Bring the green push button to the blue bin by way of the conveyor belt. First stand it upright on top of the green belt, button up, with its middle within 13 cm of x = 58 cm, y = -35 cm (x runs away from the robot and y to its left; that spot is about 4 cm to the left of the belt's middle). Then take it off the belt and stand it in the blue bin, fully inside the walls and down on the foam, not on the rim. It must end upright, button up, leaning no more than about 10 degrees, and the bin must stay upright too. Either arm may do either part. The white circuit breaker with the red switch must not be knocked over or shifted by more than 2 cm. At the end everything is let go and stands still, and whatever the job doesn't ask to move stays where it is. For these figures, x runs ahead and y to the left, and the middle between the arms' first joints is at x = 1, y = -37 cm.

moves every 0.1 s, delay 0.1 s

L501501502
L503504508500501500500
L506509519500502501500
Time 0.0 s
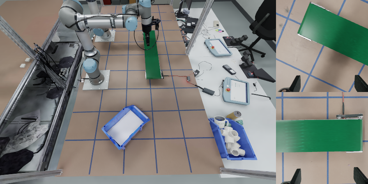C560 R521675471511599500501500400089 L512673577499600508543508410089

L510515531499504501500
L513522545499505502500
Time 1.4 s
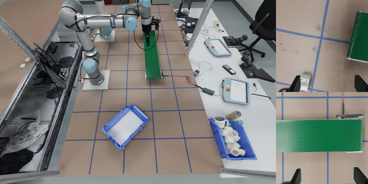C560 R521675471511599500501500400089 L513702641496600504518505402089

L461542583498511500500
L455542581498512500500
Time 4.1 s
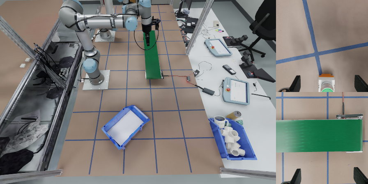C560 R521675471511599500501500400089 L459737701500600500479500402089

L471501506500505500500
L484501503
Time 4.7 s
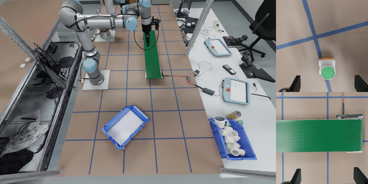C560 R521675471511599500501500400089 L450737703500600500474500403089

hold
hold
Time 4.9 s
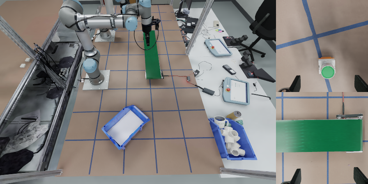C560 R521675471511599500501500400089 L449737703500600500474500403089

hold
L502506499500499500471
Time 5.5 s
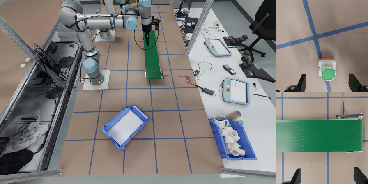C560 R521675471511599500501500400089 L450740703500600500475500403067

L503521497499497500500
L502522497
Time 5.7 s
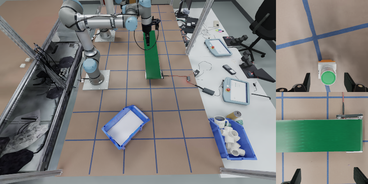C560 R521675471511599500501500400089 L450742703500600500477500403060

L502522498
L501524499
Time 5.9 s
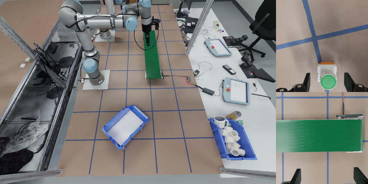C560 R521675471511599500501500400089 L450745703500600500478500403060

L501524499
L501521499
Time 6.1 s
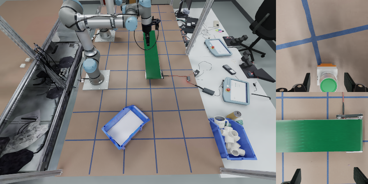C560 R521675471511599500501500400089 L450747702500600500478500402060

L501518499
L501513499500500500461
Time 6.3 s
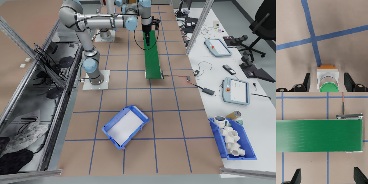C560 R521675471511599500501500400089 L451750702500600500478500402060

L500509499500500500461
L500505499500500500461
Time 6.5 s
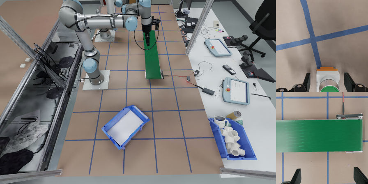C560 R521675471511599500501500400089 L451752702500600500478500402060

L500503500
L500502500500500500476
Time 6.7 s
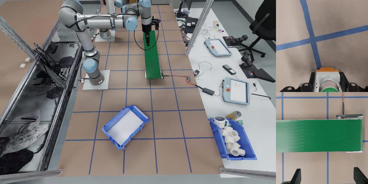C560 R521675471511599500501500400089 L451752702500600500478500402041

L500501500500500500485
L500501499500500500485
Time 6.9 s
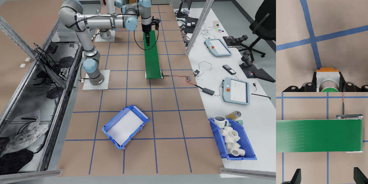C560 R521675471511599500501500400089 L451752702500600500478500402037

L500501499500500500485
hold
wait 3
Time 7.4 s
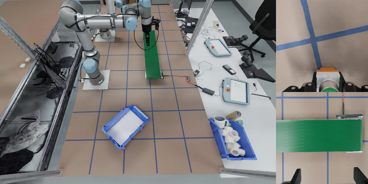C560 R521675471511599500501500400089 L451752703500600500478500402037

L500491499
L500481499
L500461499
L501443501
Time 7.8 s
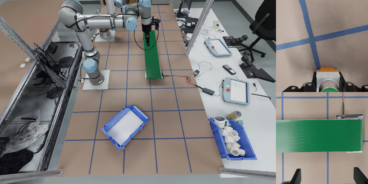C560 R521675471511599500501500400089 L450751702500600500478500402037

L501430501
L501423501
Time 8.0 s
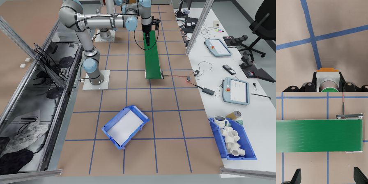C560 R521675471511599500501500400089 L451745702500600500478500402037

L500439501
L500457500
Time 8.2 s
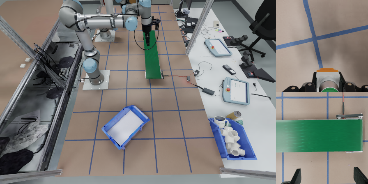C560 R521675471511599500501500400089 L451736702500600500478500402037

L500475500
L500486501
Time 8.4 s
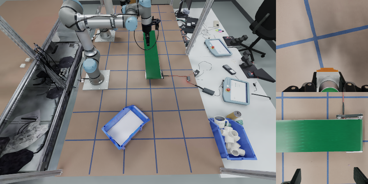C560 R521675471511599500501500400089 L451730702500600500478500402037

L500493501
L500496501
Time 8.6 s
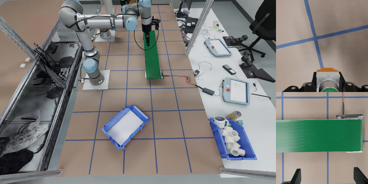C560 R521675471511599500501500400089 L451729702500600500478500402037

L500497501
hold
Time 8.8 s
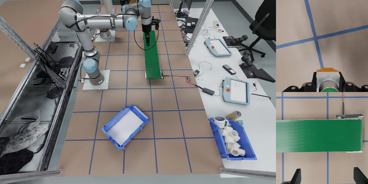C560 R521675471511599500501500400089 L451728702500600500478500402037

hold
hold
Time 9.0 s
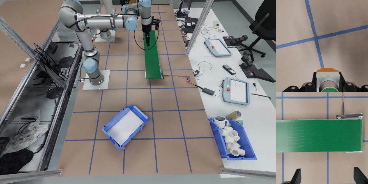C560 R521675471511599500501500400089 L451728702500600500478500402037

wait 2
L502501499
L509501498
L520500495500499500490
L534499491
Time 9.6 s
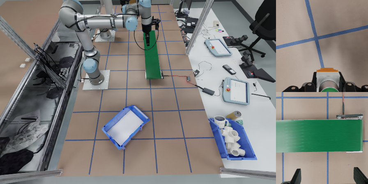C560 R521675471511599500501500400089 L451728702500600500478500402037

L549497486500498501490
L563497479500497501490
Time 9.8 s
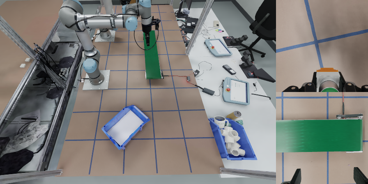C560 R521675471511599500501500400089 L455727701500600500479500402037

L577496470500497501490
L589496459499496501490
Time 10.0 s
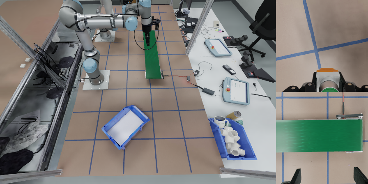C560 R521675471511599500501500400089 L462727699500600500480500402037

L599497447499496501490
L607497433499495500490
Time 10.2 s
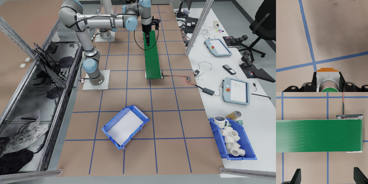C560 R521675471511599500501500400089 L472726695500600500481500402037

L583498444500496500490
L587499432500496500490
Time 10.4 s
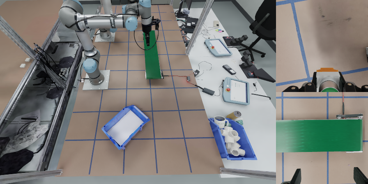C560 R521675471511599500501500400089 L485726688499600500483500401037

L590500418500496500490
L598501398500496501490
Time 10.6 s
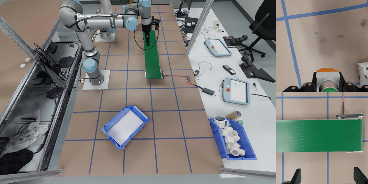C560 R521675471511599500501500400089 L495726681500600500485500401037

L577501414500497501490
L578502399500496501490
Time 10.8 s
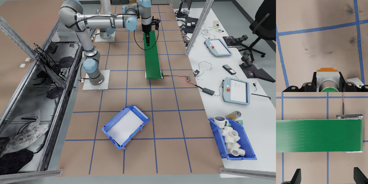C560 R521675471511599500501500400089 L506726670500600500486500401037

L576503383500496500490
L559503404500496500490
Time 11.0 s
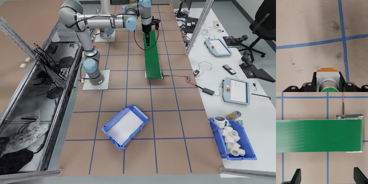C560 R521675471511599500501500400089 L516726658499600500488500401037

L559504385500496500490
L555505369500496500490
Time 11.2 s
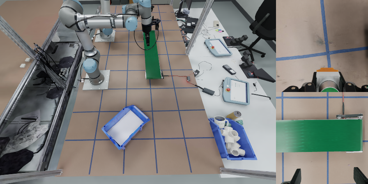C560 R521675471511599500501500400089 L524726645499600500490500401037

L542505392500497500490
L539506374500496500490
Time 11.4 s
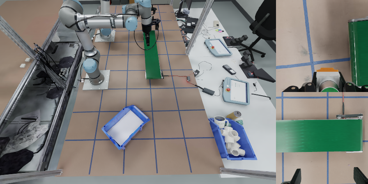C560 R521675471511599500501500400089 L531726631500600500491500400037

L532507361500496500490
L523506388500497500490
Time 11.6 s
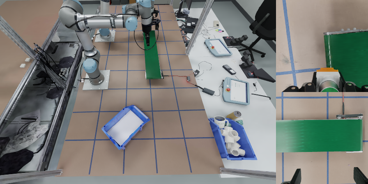C560 R521675471511599500501500400089 L536727617500600500493500400037

L517507374500497500490
L509508366500496500490
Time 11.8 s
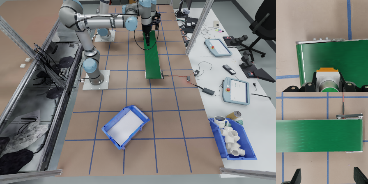C560 R521675471511599500501500400089 L540728602500600500494500400037

L505506393
L498507384500497500490
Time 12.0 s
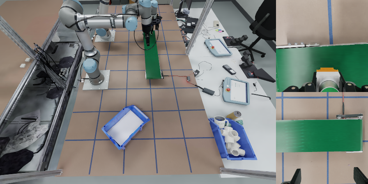C560 R521675471511599500501500400089 L541728587500600500496500400037

L492508382500497500490
L486508378
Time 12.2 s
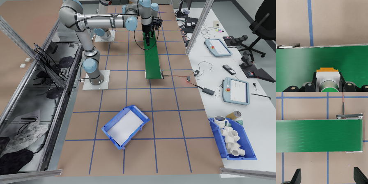C560 R521675471511599500501500400089 L541729573500600500497500400037

L481509381500497500490
L479508393
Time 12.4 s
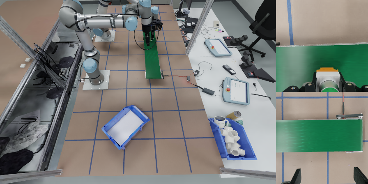C560 R521675471511599500501500400089 L540730559500600500498500400037

L479507412
L483505436
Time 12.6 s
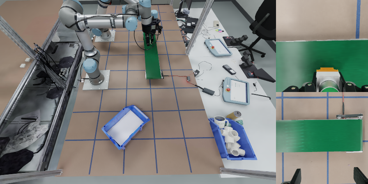C560 R521675471511599500501500400089 L538731545500600500499500400037

L488504459
L492503476
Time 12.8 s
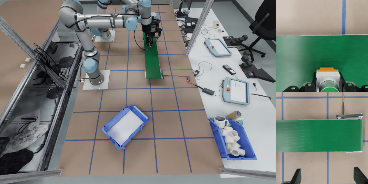C560 R521675471511599500501500400089 L536731537500600500500500400037

L496502488
L497502494
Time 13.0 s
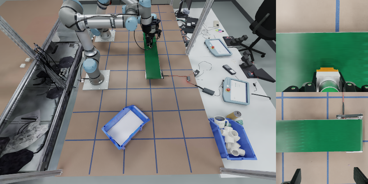C560 R521675471511599500501500400089 L535731533500600500500500400037

L499501498
hold
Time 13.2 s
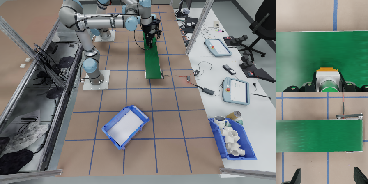C560 R521675471511599500501500400089 L534732532500600500500500400037

hold
L501500502
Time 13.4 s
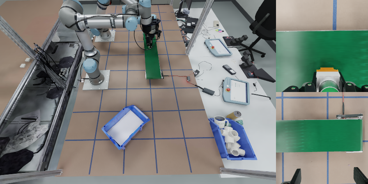C560 R521675471511599500501500400089 L534732532500600500500500400037

L501500502
hold
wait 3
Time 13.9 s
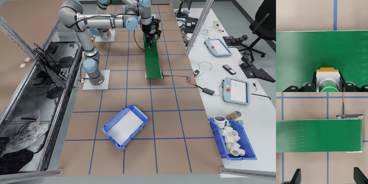C560 R521675471511599500501500400089 L534732532500600500500500400037

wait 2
L499504499
L499507499
L499509499
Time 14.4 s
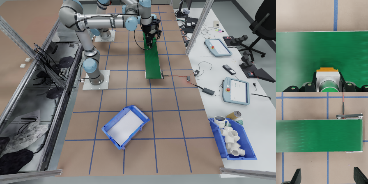C560 R521675471511599500501500400089 L535732532500600500500500400037

L499510500
L499509500
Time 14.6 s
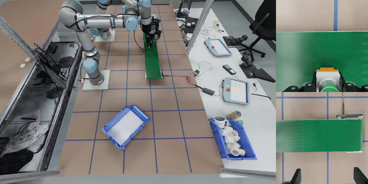C560 R521675471511599500501500400089 L535733532500600500500500400037

L499507500
L499505500500499501524
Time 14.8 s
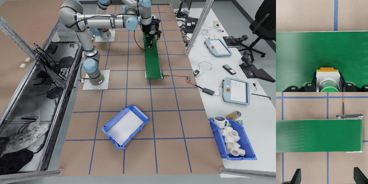C560 R521675471511599500501500400089 L535734532500600500500500400037

L499504500500499501524
L499503500500499501524
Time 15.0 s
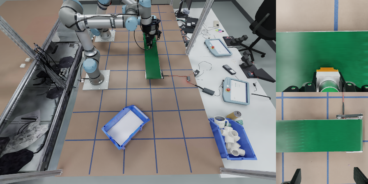C560 R521675471511599500501500400089 L535734532500600500500500400037

L499502500500500500524
L499500499500500500515
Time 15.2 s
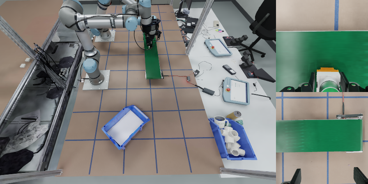C560 R521675471511599500501500400089 L534735532500600500501500400053

L500500499
hold
